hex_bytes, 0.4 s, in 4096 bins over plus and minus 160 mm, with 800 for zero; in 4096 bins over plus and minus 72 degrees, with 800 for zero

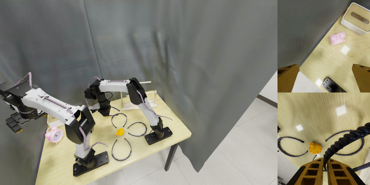R -224 644 566, 11 99 -10, -3 10 99, 4. L -532 478 378, -44 89 14, 47 9 88, 94. Camera 787, 0 62 79, 100 0 0

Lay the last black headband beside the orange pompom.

99A417A2173B79375BFFF800800800800800800000
